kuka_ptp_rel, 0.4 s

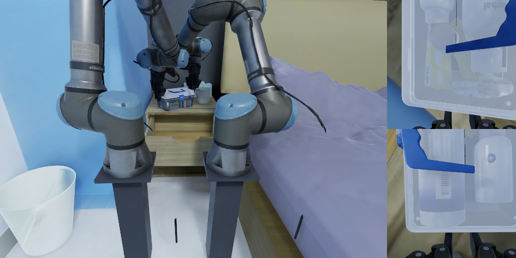R joints -74 -127 -76 -72 95 -109, 697 -76 81, -10 10 -99, 83 56 -3, 23. L joints 66 -77 121 -147 -78 33, 567 126 76, 29 7 -95, -78 -56 -28, 24. Camera -563 -1 375, 91 -7 -40, -6 -100 3

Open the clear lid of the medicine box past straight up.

R: PTP_REL {A1 -0.17, A2 -0.07, A3 0.31, A4 -0.20, A5 0.01, A6 -0.20}
R: GRIP(24.0)
L: PTP_REL {A1 0.24, A2 -0.22, A3 0.27, A4 -0.03, A5 -0.02, A6 0.22}
L: GRIP(23.7)
